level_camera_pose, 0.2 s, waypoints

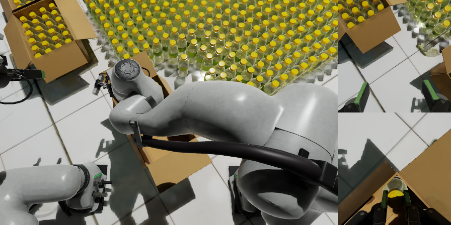R -235 759 278, -31 95 6, 21 0 98, 30. L -488 527 295, 0 88 48, 100 0 0, 91. Camera 929, -4 96 28, 100 4 0
R441690319469595506521500598030 L378632324500588548600500500091

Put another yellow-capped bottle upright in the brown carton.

R441690320470595507521500598000
